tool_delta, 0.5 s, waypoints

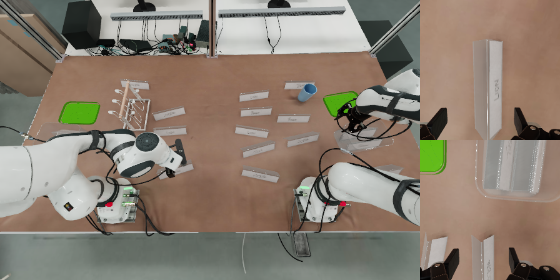R 673 775 372, -3 100 -2, 24 -2 -97, 69. L -208 831 176, -1 100 0, 30 0 -95, 89. Camera 936, -1 94 35, 100 1 0

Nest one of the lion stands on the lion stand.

R407489511501503501501 L500500500500500500500
